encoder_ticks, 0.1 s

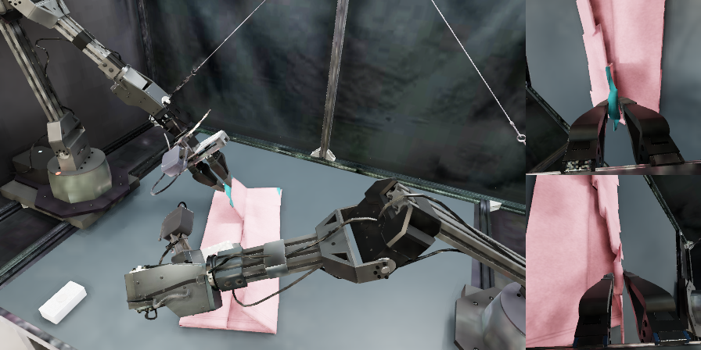R joints 26 59 -41 -45 112 75, -78 -3 64, 81 -20 -54, 29 -68 68, 11. L joints 27 -11 57 -68 18 165, 110 136 82, 1 -65 -76, -28 73 -63, 11. Camera -472 -222 588, 74 34 -57, 43 -90 2
2348,2724,1577,1540,3324,2906,11,2356,1925,2698,1276,2257,3920,11

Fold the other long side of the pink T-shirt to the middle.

2342,2718,1564,1537,3324,2901,0,2364,1937,2702,1279,2258,3920,0
